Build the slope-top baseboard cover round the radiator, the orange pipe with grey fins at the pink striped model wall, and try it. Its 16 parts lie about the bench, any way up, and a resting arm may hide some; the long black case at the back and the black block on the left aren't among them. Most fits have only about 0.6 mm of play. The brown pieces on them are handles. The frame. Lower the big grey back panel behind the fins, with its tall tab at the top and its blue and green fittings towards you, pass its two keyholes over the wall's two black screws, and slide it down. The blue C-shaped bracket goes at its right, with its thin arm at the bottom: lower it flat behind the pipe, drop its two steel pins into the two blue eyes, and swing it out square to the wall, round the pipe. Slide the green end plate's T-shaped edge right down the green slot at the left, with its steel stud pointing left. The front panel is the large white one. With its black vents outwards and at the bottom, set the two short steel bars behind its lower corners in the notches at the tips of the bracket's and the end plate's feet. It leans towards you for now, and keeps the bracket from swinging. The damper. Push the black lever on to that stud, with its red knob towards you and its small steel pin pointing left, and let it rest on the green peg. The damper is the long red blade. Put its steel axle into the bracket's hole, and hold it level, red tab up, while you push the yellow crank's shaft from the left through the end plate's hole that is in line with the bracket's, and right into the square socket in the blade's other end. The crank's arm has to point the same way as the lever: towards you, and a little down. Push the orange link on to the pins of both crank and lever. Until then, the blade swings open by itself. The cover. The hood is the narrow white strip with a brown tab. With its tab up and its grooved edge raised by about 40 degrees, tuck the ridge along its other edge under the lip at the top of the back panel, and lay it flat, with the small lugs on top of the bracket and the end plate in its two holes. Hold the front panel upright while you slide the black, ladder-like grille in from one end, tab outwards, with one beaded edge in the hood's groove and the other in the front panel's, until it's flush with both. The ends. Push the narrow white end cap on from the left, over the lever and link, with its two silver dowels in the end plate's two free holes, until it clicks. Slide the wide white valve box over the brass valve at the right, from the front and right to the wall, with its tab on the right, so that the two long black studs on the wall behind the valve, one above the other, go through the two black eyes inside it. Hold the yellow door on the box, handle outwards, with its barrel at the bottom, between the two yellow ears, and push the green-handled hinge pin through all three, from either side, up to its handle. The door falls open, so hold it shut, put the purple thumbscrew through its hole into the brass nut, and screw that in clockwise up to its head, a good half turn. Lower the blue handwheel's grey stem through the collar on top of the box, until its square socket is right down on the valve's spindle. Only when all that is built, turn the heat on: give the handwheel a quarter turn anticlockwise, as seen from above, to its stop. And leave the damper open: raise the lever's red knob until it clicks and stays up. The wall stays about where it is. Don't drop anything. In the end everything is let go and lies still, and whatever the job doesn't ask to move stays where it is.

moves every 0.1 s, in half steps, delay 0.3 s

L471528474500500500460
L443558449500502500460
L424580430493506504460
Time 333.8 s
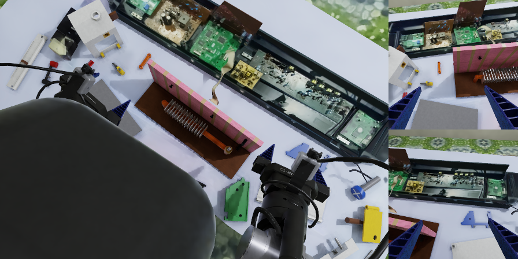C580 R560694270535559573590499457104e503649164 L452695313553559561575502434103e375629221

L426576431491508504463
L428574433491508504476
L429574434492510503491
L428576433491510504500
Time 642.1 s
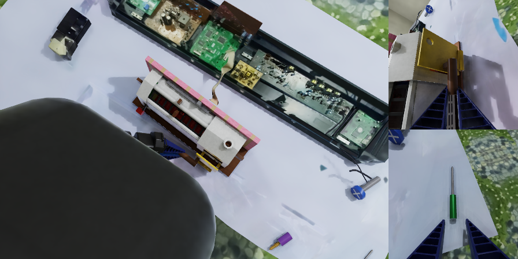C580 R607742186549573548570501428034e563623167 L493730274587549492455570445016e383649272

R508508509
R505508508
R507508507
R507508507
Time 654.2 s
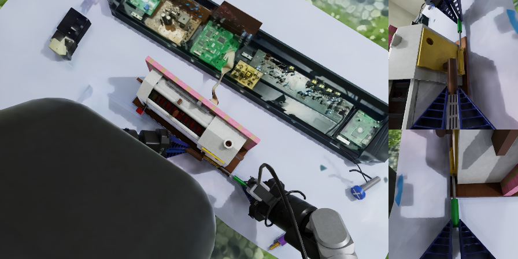C580 R534743254444571543561501579011e563635188 L497731278587549497458571443016e387651269

hold
R495500503
R492500505502502499490
R490500507
R492500503
R493500504 L500500500500500500514
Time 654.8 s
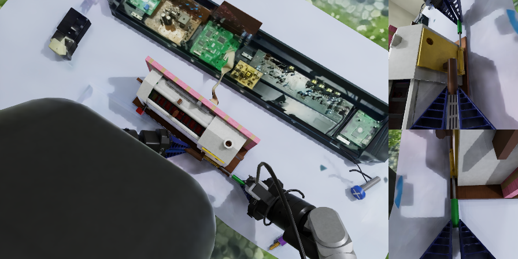C580 R533743255444571543561500579011e563635188 L497731278587549497458571443016e387651269

R490500507
R488498508
R493500504 L498500501500500500492
R492500505 L498500501500500500491
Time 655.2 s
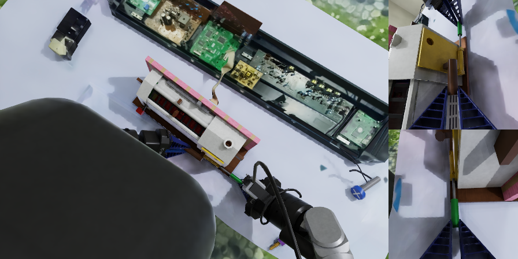C580 R532743256445571544562499579011e563635188 L497731277587549497458571443027e387651269

R490500507 L499500503500500500494
R490498507
R493498504
R493500504
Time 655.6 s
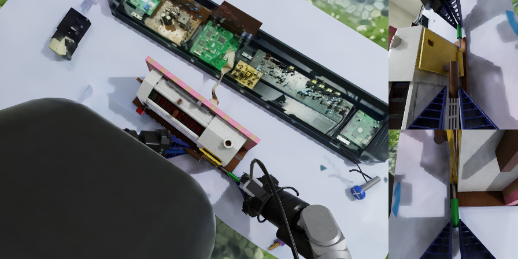C580 R531743257445571544562500579011e563635189 L497731277587549496458571443020e387651269

R490500507
R490500507
R490500507
R490500507
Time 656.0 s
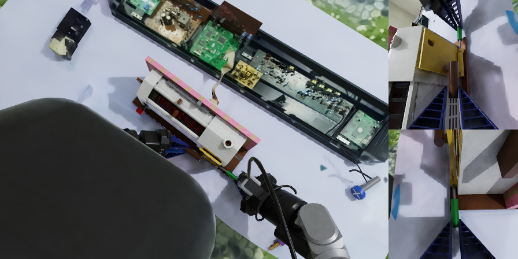C580 R529743258445571544562500579011e563635189 L497731277587549496458571443020e387651269

R492498505
R493500504
R495500503
R495500503
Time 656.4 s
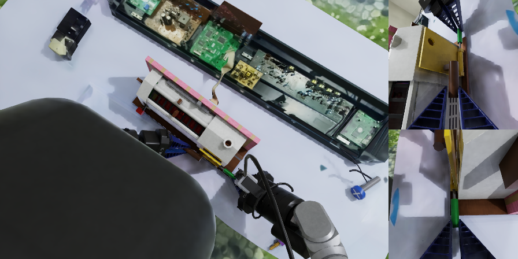C580 R528743259445571544562500579011e563635190 L497731278587549496458571443020e387651269

R495500503
R493500504
R492500505
R492500505
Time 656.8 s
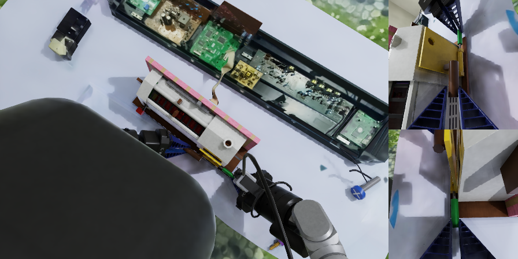C580 R527743260445571544562500579011e563635191 L497731278587549496458571443020e387651269

R490498507
R488498508
R488498508
R490500507
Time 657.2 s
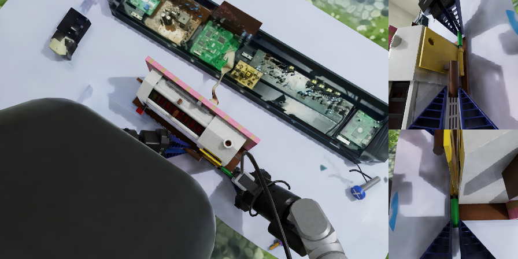C580 R526743261445571543562500579011e563635191 L497731278587549496458571443020e387651269

R493500504
R497500502
hold
hold
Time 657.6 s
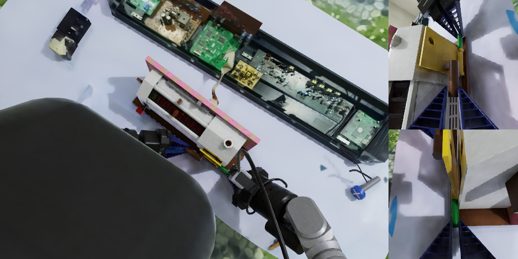C580 R524743262445571544561499579011e563636192 L497731278587549496458571443020e387651269

R498500501500500500514
R498500501500500500510
R498500501500500500507
hold
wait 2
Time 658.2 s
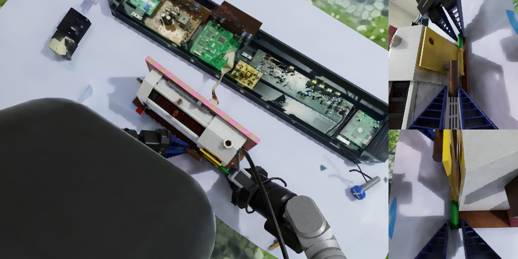C580 R524743262445571544562499579021e563635192 L497731278587549497458571443020e387651270

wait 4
R517480486 L502500503
R533460474 L507500507
R547458458501488494500 L506500506
R546462449503474491500
R558476436506456480525 L498502497
R565486427505442471525 L498502497
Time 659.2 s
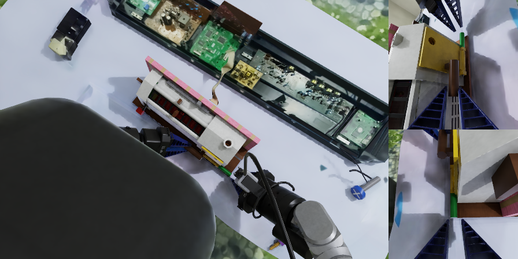C580 R530737257444572542558498581021e567630188 L498731279587549497459571443020e387651270

R566488426502438470514
R565488424500436471500
R567488420498436471500
R567488420496436472500
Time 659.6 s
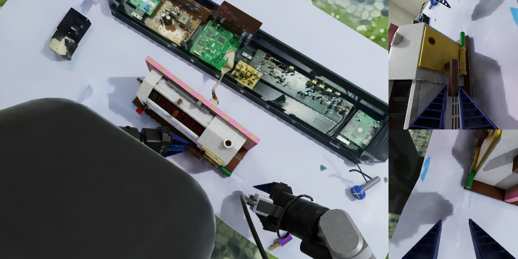C580 R543733242446581522521488597045e572620186 L498731279587549497458571443020e387652270

R567486420494436473500
R569486419493438471500
R545518433493452478500
R517550446493466485500
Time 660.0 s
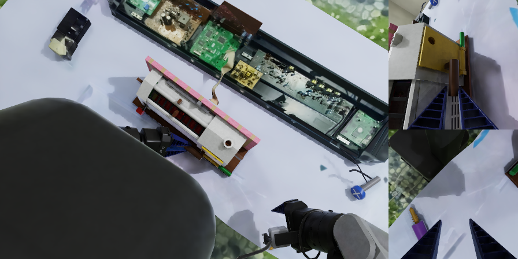C580 R557731225461592497471491595045e575612186 L498731279587549497458571443020e387651270

R505538471496484493500
R503510486
R503500498
hold
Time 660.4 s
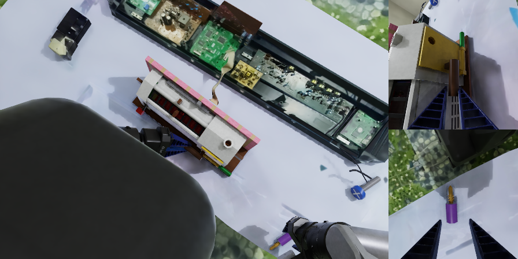C580 R564737214475595484446500584045e576611186 L498731279587549497458571443020e387651270

hold
R501504497
R499510498
R498514497
R498510497
R499508496
R498512497
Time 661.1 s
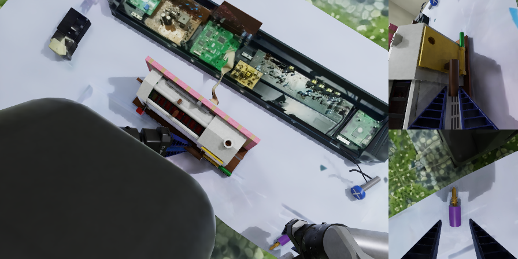C580 R564738214475595484447500585045e576612187 L498731279587549497458571443020e387651270

R497514495
R498508497
R498508497
R498512497
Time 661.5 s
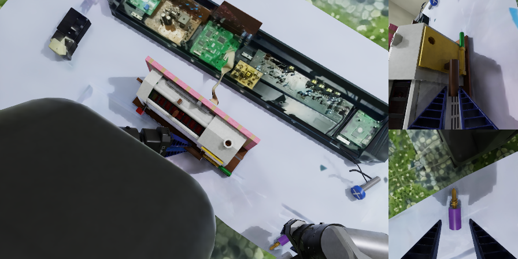C580 R563740213475595484447500585045e575614187 L498731279587549497458571443020e387651270

R497514495
R498510497
R498510497
R498512497
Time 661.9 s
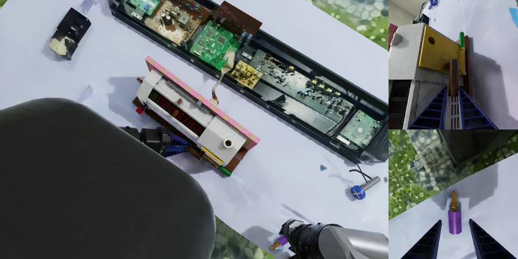C580 R563742213475595484447500585045e575615187 L498731279587549497458571443020e387651270

R497512495
R499508496
R498510497
R498512497
